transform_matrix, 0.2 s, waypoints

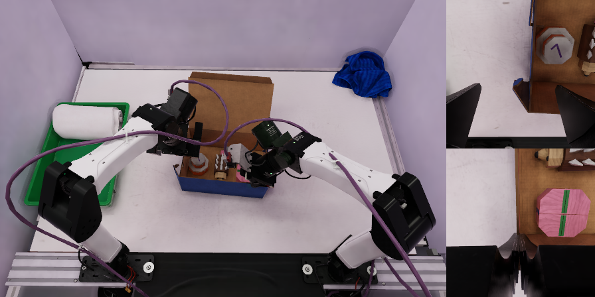R 218 -71 98, 4 54 -84, 100 -10 -1, 2. L 301 153 131, 43 1 -90, -9 -99 -5, 92. Camera -178 9 943, 52 1 -85, 1 -100 0
right matrix: 0.090 0.995 0.042 0.218 0.837 -0.098 0.539 -0.071 0.540 -0.013 -0.841 0.098; gripper: 0.002
left matrix: 0.897 -0.090 0.432 0.301 -0.103 -0.995 0.007 0.153 0.429 -0.051 -0.902 0.131; gripper: 0.092

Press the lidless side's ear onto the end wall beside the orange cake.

right matrix: 0.128 0.992 -0.017 0.206 0.837 -0.098 0.539 -0.070 0.532 -0.083 -0.842 0.090; gripper: 0.000
left matrix: 0.897 -0.062 0.437 0.287 -0.056 -0.998 -0.026 0.148 0.438 -0.001 -0.899 0.155; gripper: 0.093
